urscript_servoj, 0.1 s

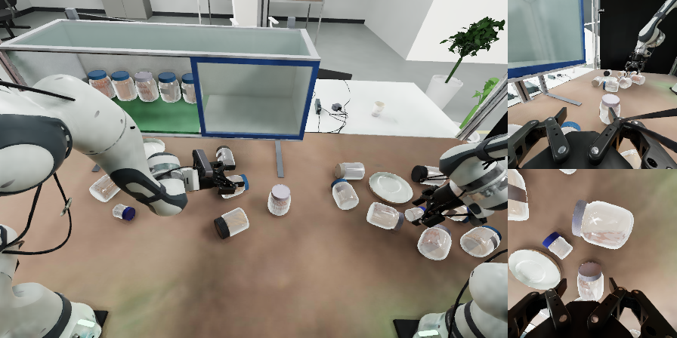R joints -14 -13 4 -164 44 152 64, 367 -561 112, 16 29 -94, -91 41 -3, 88. L joints -64 20 29 -137 -145 122 157, 472 78 172, 41 -88 -25, -91 -42 -1, 87. Camera -144 34 822, 71 -1 -71, 2 -100 3
servoj([-0.2421, -0.2190, 0.0727, -2.8695, 0.7669, 2.6591, 1.1213]) # right
rq_move(0) # right
servoj([-1.1241, 0.3449, 0.5027, -2.3881, -2.5233, 2.1245, 2.7451]) # left
rq_move(1) # left

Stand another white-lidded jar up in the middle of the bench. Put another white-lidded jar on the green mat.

servoj([-1.1453, 0.4310, 0.4658, -2.3202, -2.5425, 2.0917, 2.7239]) # left
rq_move(0) # left
